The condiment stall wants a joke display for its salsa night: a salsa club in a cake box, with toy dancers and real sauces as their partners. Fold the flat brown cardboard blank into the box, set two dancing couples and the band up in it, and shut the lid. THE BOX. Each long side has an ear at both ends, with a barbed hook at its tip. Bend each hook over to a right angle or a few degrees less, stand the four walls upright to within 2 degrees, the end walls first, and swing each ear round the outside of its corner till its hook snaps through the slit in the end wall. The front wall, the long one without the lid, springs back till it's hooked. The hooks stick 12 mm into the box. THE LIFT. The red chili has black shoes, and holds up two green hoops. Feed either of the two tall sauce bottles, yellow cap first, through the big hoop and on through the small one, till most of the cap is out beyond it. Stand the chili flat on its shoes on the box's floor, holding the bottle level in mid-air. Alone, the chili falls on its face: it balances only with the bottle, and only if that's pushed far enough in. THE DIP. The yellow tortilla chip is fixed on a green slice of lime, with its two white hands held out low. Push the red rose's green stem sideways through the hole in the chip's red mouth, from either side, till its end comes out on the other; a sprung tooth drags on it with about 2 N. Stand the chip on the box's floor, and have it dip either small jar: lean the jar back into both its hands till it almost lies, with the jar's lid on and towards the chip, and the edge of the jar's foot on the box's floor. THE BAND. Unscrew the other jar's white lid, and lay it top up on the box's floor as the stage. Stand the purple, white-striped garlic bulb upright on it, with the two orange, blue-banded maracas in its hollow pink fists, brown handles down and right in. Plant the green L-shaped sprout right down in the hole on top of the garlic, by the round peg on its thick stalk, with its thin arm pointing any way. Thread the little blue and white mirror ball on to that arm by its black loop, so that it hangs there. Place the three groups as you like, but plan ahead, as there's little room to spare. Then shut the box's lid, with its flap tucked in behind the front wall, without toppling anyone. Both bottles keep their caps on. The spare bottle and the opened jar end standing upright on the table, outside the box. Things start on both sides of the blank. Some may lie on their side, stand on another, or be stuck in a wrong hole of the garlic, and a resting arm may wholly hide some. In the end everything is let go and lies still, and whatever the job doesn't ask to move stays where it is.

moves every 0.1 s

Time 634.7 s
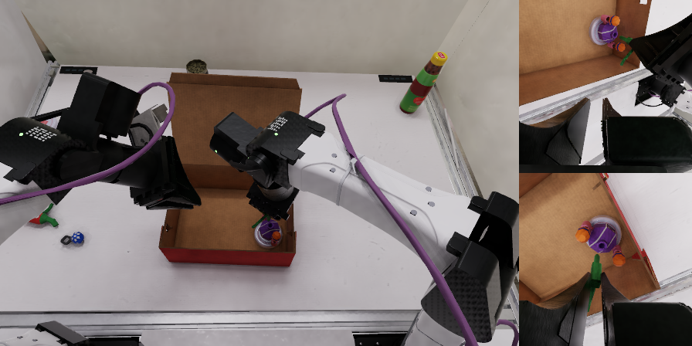C559 R513644316514595527583503445011 L480623310556578528581441503017

R503509496496501499490 L450483519528506520500
R503509496496501499490 L448483518527506520500
R503509495496501499490 L459487516522505517500
R503508496496501499490 L458489514520505518500
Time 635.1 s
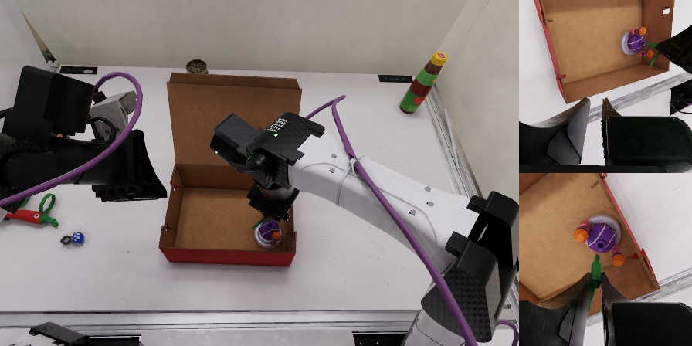C559 R513645316515595526583502445011 L466620312547578541588454487017

R502506497497501499490 L457490513519505518500
R501504498 L456490513517504518500
R502504498 L452490512517504518500
R502503499 L451491511516505519500
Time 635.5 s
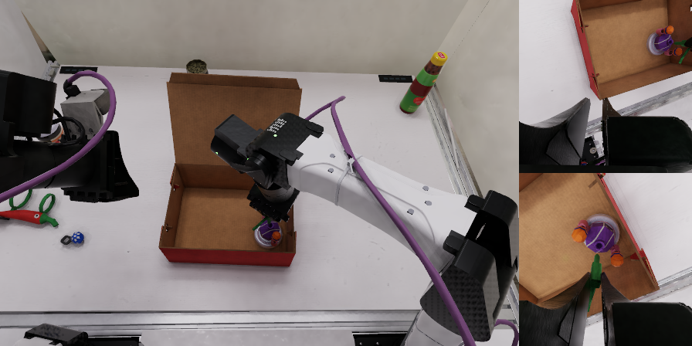C559 R513645316515596525583502445011 L454619312539578548592467478017

R502503499 L451492510515504519500
R502503499 L463493510512504516500
R501503499 L468495508510504515500
R501503498 L471497508508503514500
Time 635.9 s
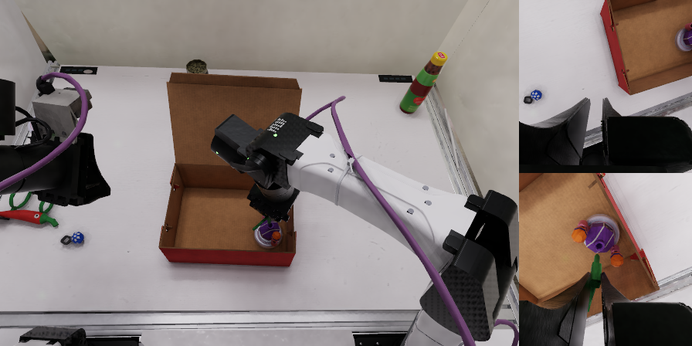C559 R513646316515596525583502445011 L444618312532578553594480472017

R501503499 L470497509508501513500
R501502499 L473496508508501511500
R501502499 L476497508507501510500
R501502499 L481498508505501509500
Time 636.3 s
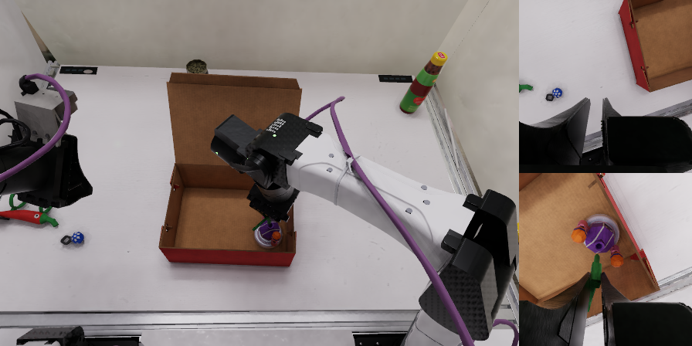C559 R513646316515596525583501445011 L437617312527578557595489470017

R501502499 L484500508504500508500
R501502499 L486500507504500507500
R501502499 L484499508504499507500
R501502499 L483499507504499507500
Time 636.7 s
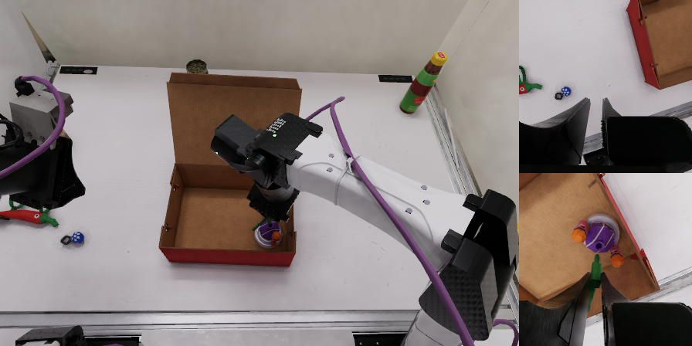C559 R513646316515596525583501445011 L434618312525578557595493468017

R501502499 L485499507504499506500
L489499507503499505500
L492499507503499504500
L494499507503499503500
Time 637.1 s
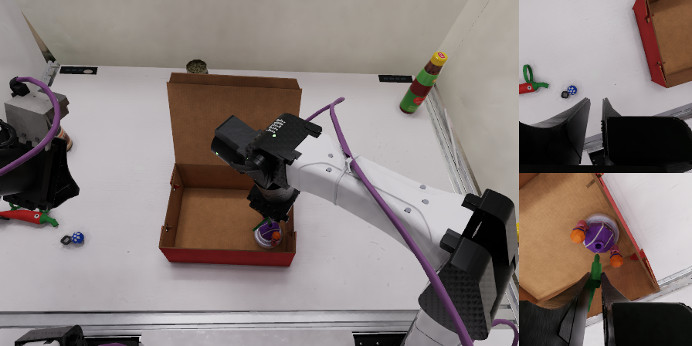C559 R513646315515596524583501444011 L432618312524578558594496468017

L495499508503499503500
L495499508502499503500
L495499508502498502500
L495499508502498502500
L495499508502498502500
L495499508502498502500
L495499508502498502500
L495499508502498502500
L496499508502498502500
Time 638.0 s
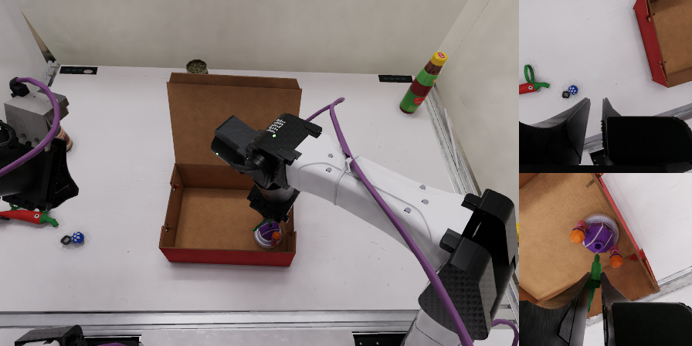C559 R513646315515596524583501444011 L432618312523578558594496467017

L496499508502498502500
L497499506
L498499505
L498499504
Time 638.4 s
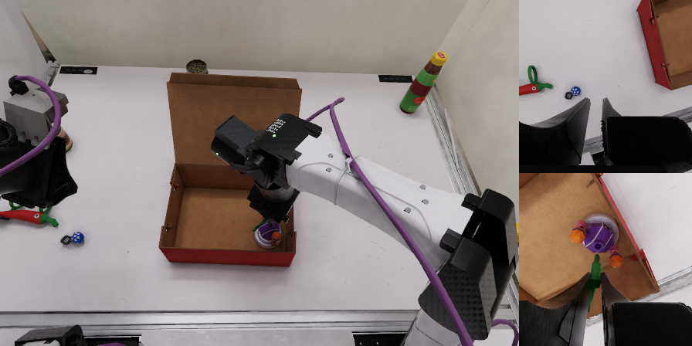C559 R513646315515596524583501444011 L431618313522578559595498468017

L498499504
L499499503
L499499503
L499499503
L499499503
L499499503
L499499503
L500500503
L500500502
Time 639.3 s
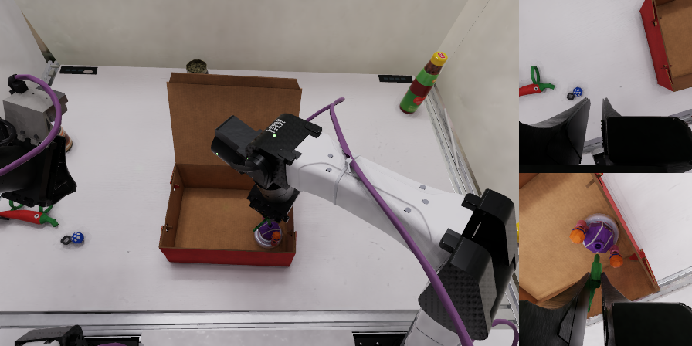C559 R513646315515596524583501444011 L431618314521578560595499469017

hold
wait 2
R501501501
R502503502
R502505503
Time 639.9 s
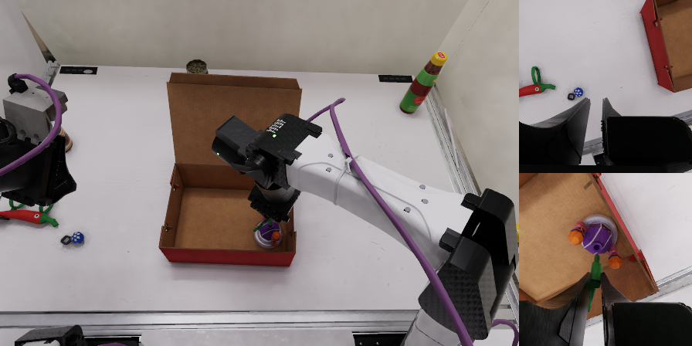C559 R514647315516596523583500444011 L431618314521577560595499469017

R502506503
R500503503
R499502502
hold
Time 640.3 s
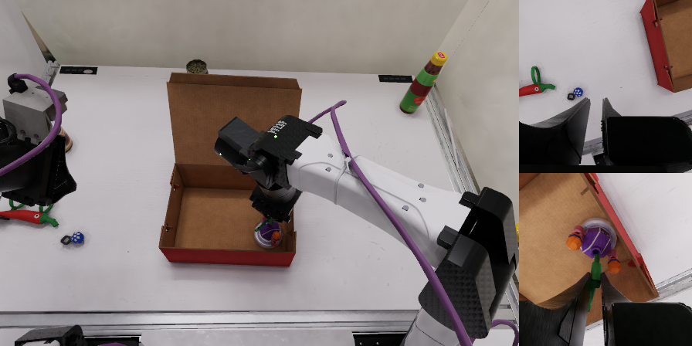C559 R514648316516596523582500443011 L431618314521577560595499469017

hold
hold
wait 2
R498499500
hold
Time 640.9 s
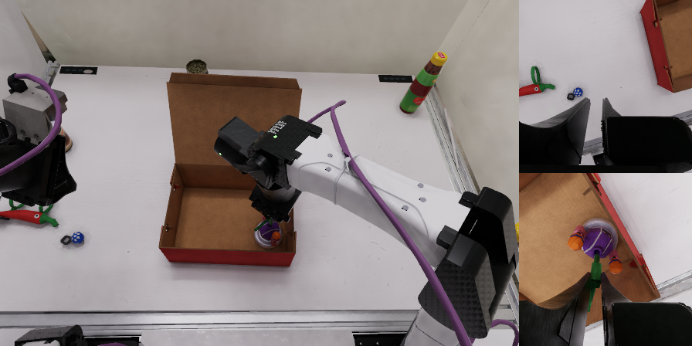C559 R514648316516596524582500443011 L431618314521577560595499469017

hold
R498498501
R498497501
R498497501
R498497501
R498497501
R498497501
R498497501
R498497501
R498497501
R498497501
R497497501
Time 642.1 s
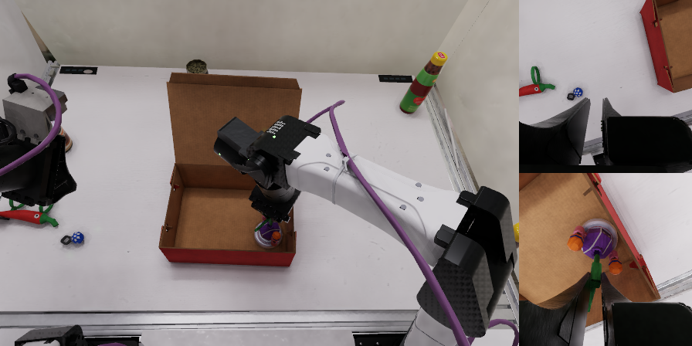C559 R514649316516596523583500444011 L431618314521577560595499469017

R498498501
R498499500
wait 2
R500503499
R500506499499500499490
R500507499
R501510498498500498490
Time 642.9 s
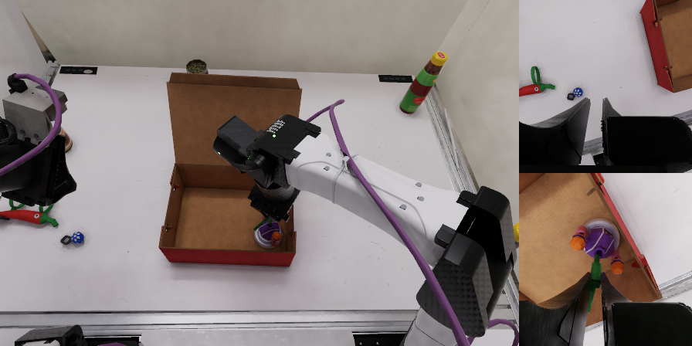C559 R514649317515596524583501444011 L431618314521577560595499469017

R501512498497500497490
R502510498498500497490
R502508498
R501505498
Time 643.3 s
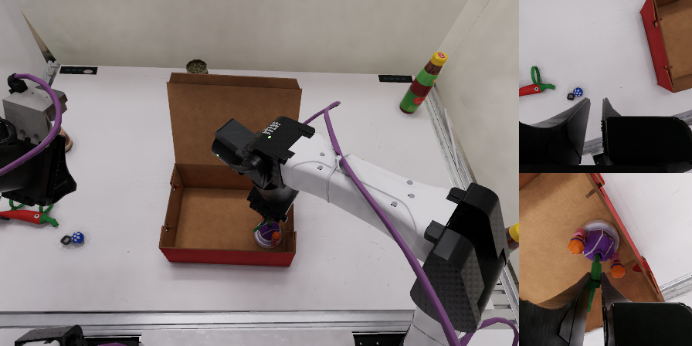C559 R514651317517596522583498444011 L431618314521577560595499469017

R501503498
R501503499
R502503499
R502503499
R501503499
R501503499
R501503499
R501503499
R501503499
R501503499
R502503499
R502503499
R502503499
R502503499
R502503499
R502503499
R503502499
R503502499
R503502499
R502502499
R502501499
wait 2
R502504500
R501507500
R501509500
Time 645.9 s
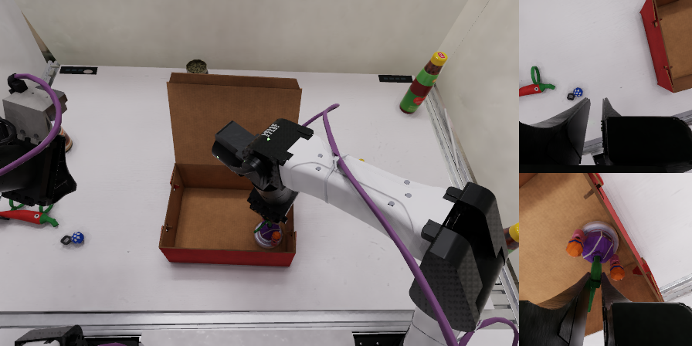C559 R514652317517596522583498444011 L431618314521577560595499469017

R500510500
R500510501
R500510501
R500507501
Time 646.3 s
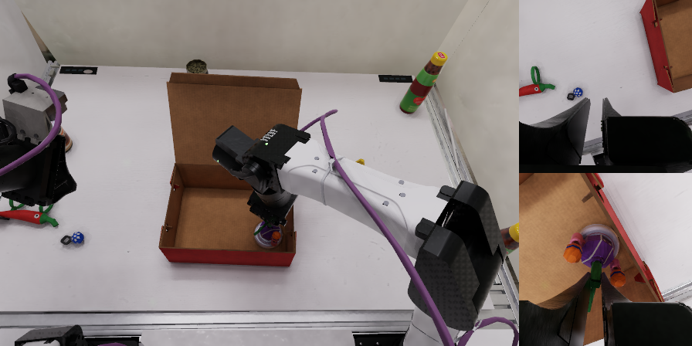C559 R514655317518596522583498444011 L431618314521577560595499469017

R500504501
R501503500
R502504500
R501503500
R501503500
R501503500
R501503500
R501502500
R501500500
R500499500
R500498499
R500498499500500500514
R500497500500500500514
R499498501500500500513
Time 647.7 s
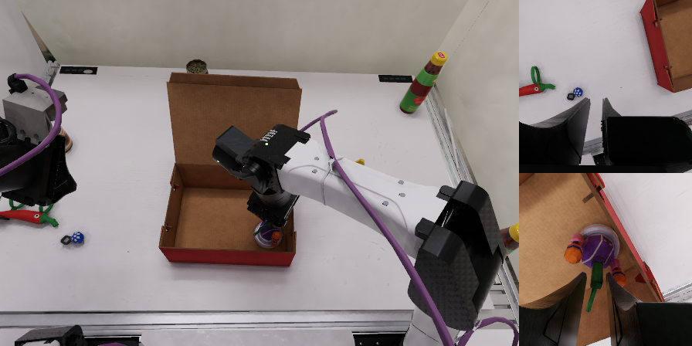C559 R514655317518596522583498444023 L431618314521577560595498469017

R499498501
R499497501
R499496501
R499495501
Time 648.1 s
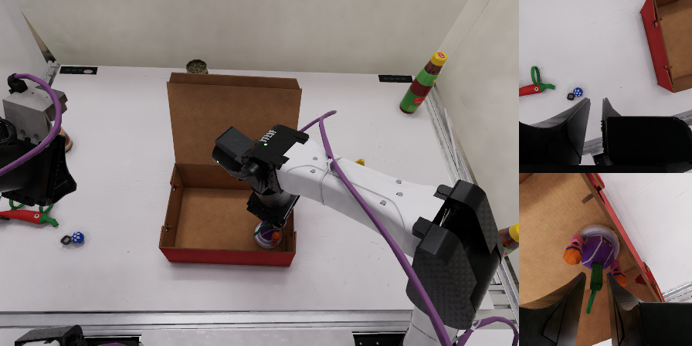C559 R514655317518596522583497444024 L431618314521577560595498469017

R499490500
R498485499
R497474498
R495464497
R495457495
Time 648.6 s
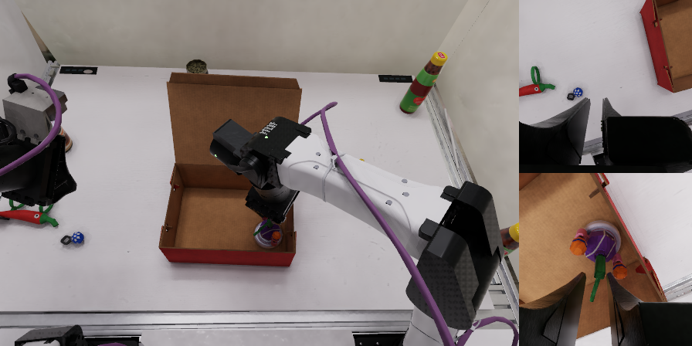C559 R512650317517596523583499444024 L431618314521577560595498469017

R497455491
R501463490
R503470490
R505483491498501498500
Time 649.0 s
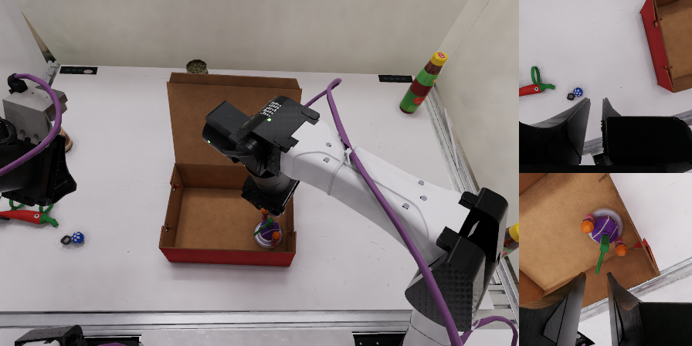C559 R511639316516596523583500445024 L431618314521577560595498469017

R504490493498501498500
R502494495
R501494497
R499494498
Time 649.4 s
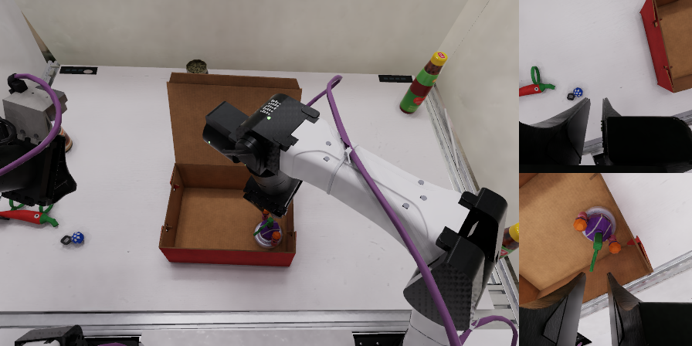C559 R512639315518596522583497445024 L431618314521577560595498469017

R499493498
R498493498
R498493498
R498493499
R498493499
R498493499
R498493499
R498493499
R498494499
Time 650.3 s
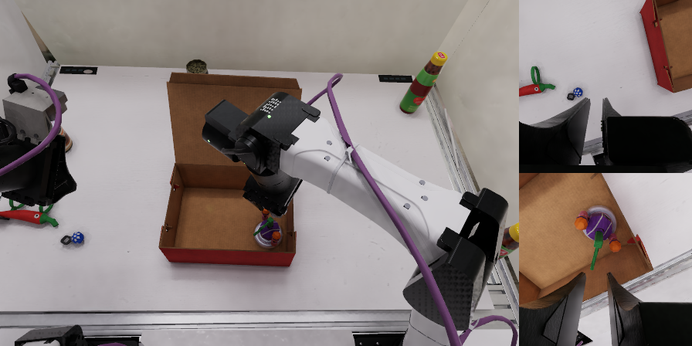C559 R512638315517596522583498444024 L431618314521577560595498469017

R499497498
hold
hold
hold
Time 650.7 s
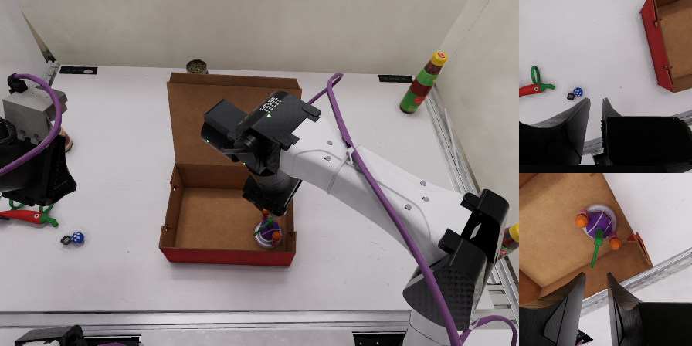C559 R512637315517596522583498444024 L431618314521577560595498469017

hold
R501502498499504505500 L500501501500495499500
R501503495498509509500 L500502501501490498500
R500505492497513515500 L499503502501482497506
R499503489497516520500 L498502503502476497506
R498499490498519524500 L496499504504472497506
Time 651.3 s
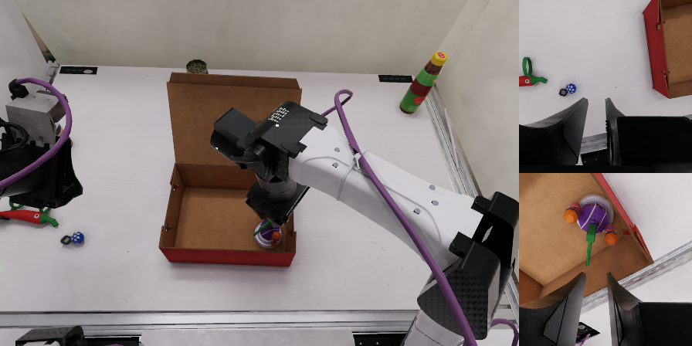C559 R513641311512598516577501436024 L432620314515579560598495481022

R495497491499520526500 L494498505504469497500
R492499492499520527500 L492499505504468496500
R490501492498520527500 L491500506504467496500
R490501494498519525500 L490502505505466496500
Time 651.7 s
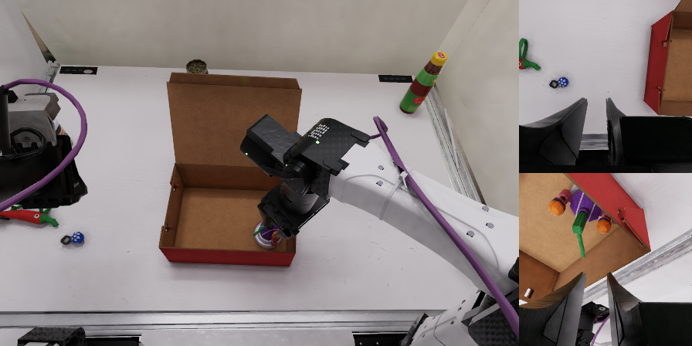C559 R514642306495599512562512423024 L432622315503578562599491507024

R489500496498517524500 L490502504505466497500
R490498498499514521500 L490503503506466497505
R491498499499512518500 L489503502506466497505
R492496501500508513500 L488505501506465497506
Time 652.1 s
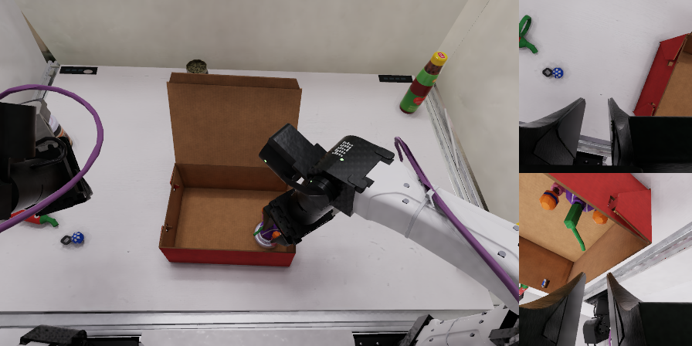C559 R513643304482598511549519415024 L432625315489579561594488533028

R493496502501505510500 L487505500506465497500
R496497503501503507500 L487506500506466497500
R498498502501502505500 L486509498505466498500
R499498501501501505500 L486513496503466498507
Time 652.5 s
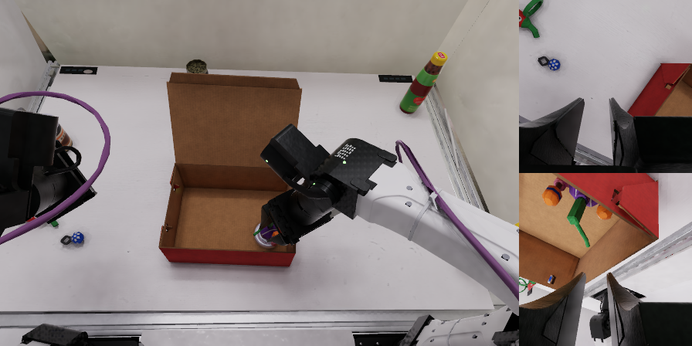C559 R512643304479597512546520414024 L430628316476577559580481557031

R500498501501501504500 L485516494502466498507
R500498501501501504500 L484518492502466499505
R500498501501501504500 L484519490502466499500
R500498501501500504500 L484520489502467500500
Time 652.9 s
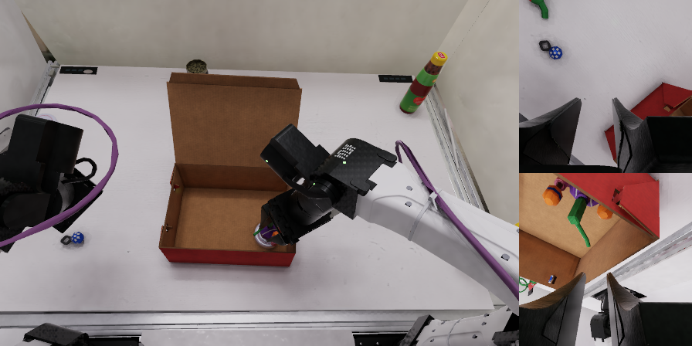C559 R511643304479597512546521413024 L428634315465579551560478577037

R500498501501500504500 L483520489502467500500
R501498501501500504500 L482522488501467500500
R501498501501500504500 L482522487501467500500
R501498501501500504500 L481524487501467501500
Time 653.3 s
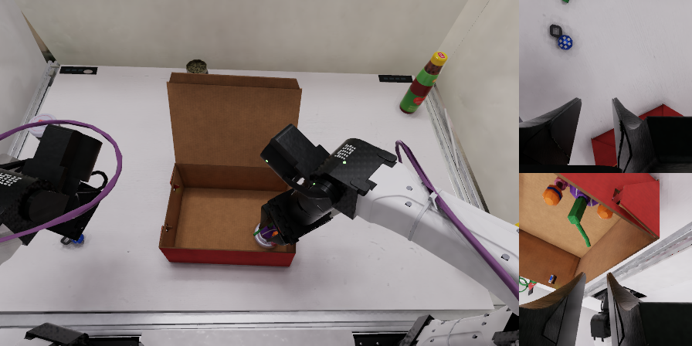C559 R511643304479597512546521413024 L426641313456581539535476591037

R501498501501500504500 L480525486502467501500
R501498501501500504500 L479526486502468502500
R500498501501500503500 L478526486502468502500
R499498501 L478525489502468502500
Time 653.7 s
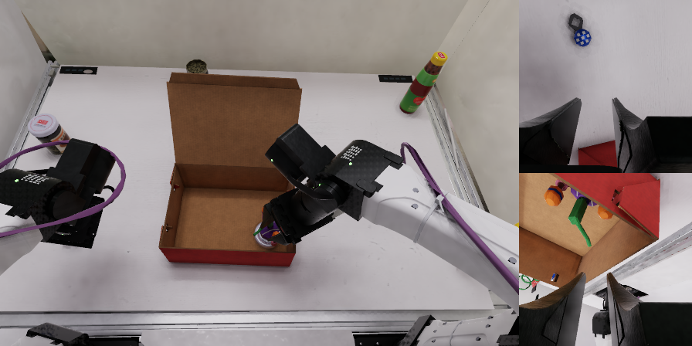C559 R512642305476596513544522413024 L423650311451583526508475596037

L477524491502469502500
L479516493502476503500
L481513497503482503500
L483510499503487503500
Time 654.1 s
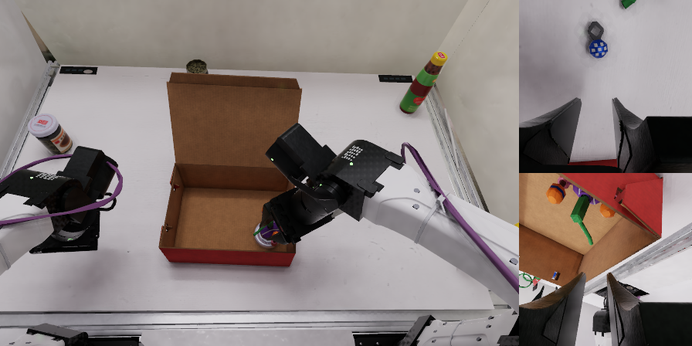C559 R511642305476596513544523413024 L419656310448584516487474596037

L483511500501489503500
L485510500500491503500
L487506499500493503500
L489505498500495503500
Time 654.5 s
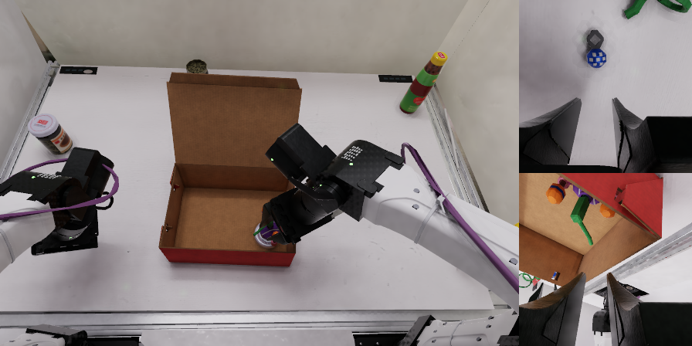C559 R511642305476596513544523413024 L416659311447584513479472594037

L489505497499497503500
L488507496499498504500
L487508496498498504500
L489506496498499504500
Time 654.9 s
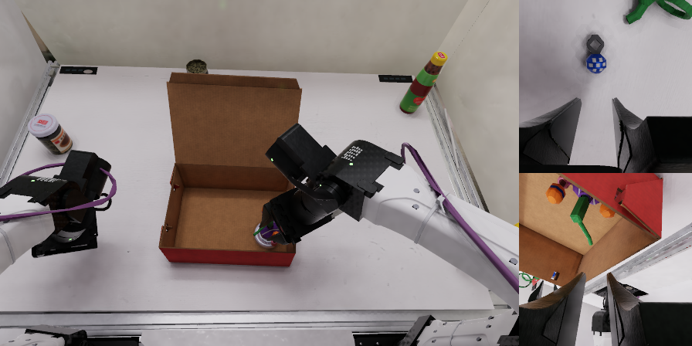C559 R511642305476596513545523413024 L415662311447584513477471593037

L490503496497500504500
L492501495497500504500
L492500494497500504500
L492500493496500504500
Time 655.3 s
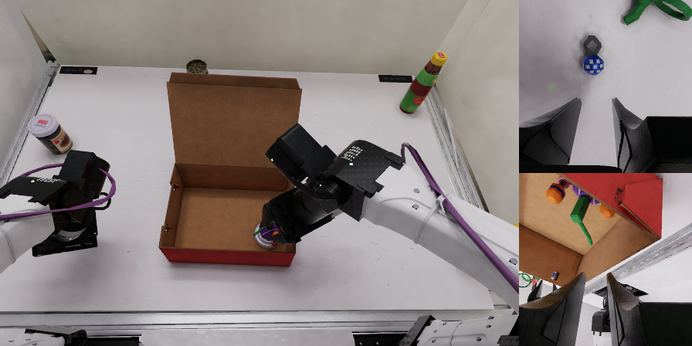C559 R511642305476596513545523413024 L415662312447584514477470593037

L492500493496500504500
L492500493496500504500
L492500493496500504500
L492500493496500504500
L492500493496500504500
L493500493496500504500
L493500493497500504500
L494499495497500503500
L494499495498500503500
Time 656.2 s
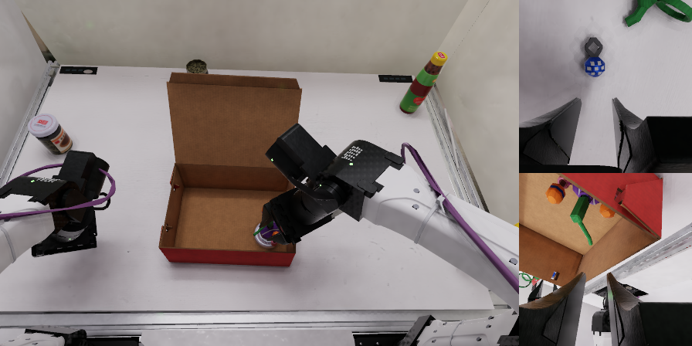C559 R511642305476596513545523413024 L414662312447584513477471593037

L494498496498500503500
L495498496498500503500
L495498496498500503500
L495498496498500503500
L495498496498500503500
L495498496499500503500
L495498496499500503500
L495498496499500503500
L495498496499500503500
L495498496499500503500
L495498497499500503500
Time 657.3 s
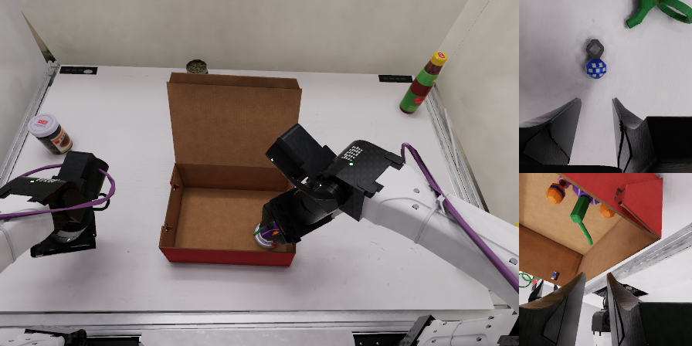C559 R511642305476596513545523413024 L414663311446583513478472593037

L496498497499500503500
L497498498
L498498498
L498498498
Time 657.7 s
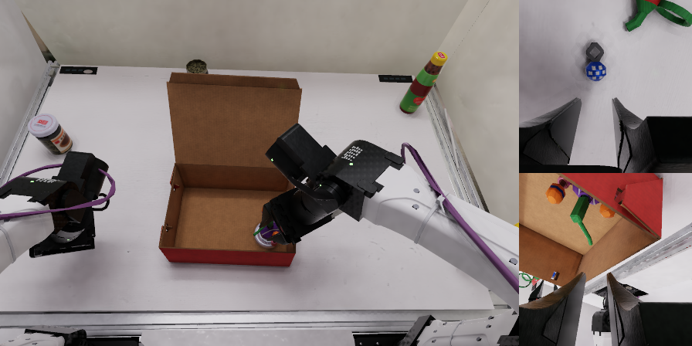C559 R511642305476596513545523413024 L413662311445583512478472593037

L499498498
L494505499499499501500
L490511499
L490512500500498501500
L490513502
L493511506
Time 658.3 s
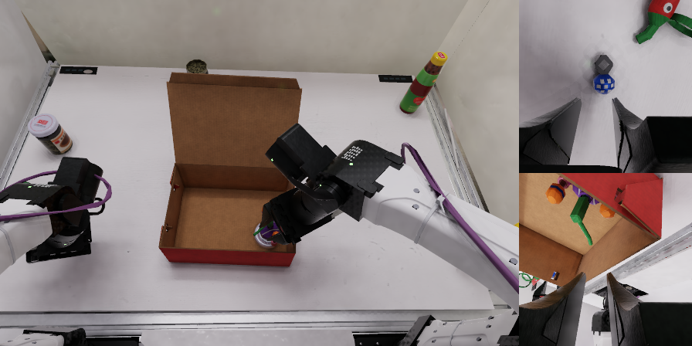C559 R511642305476596513545523413024 L410666309445583509476474593037

L492511507
L495508507
L495507507
L496506507
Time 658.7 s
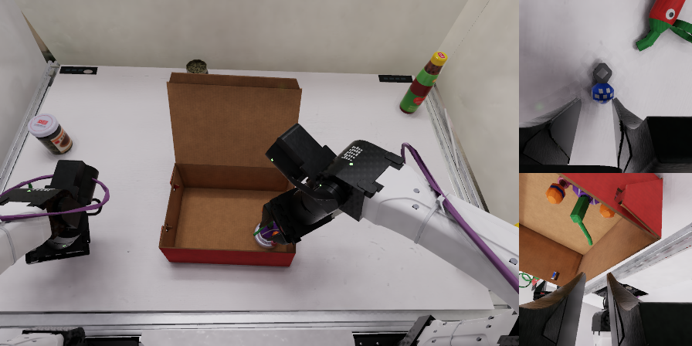C559 R511642305476596513545523413024 L408668309444583510476473593037

L496506505
L496507505
L495508506
L496506505
